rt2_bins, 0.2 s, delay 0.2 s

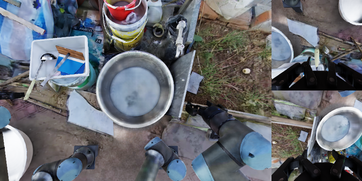R 368 -365 615, 47 0 -88, -1 100 -1, 88. L 413 538 573, 21 0 -98, 2 100 0, 54. Camera 314 -74 1202, 19 0 -98, 0 -100 0

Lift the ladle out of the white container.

0 128 128 128 128 128 128 0 130 127 113 128 128 128 96
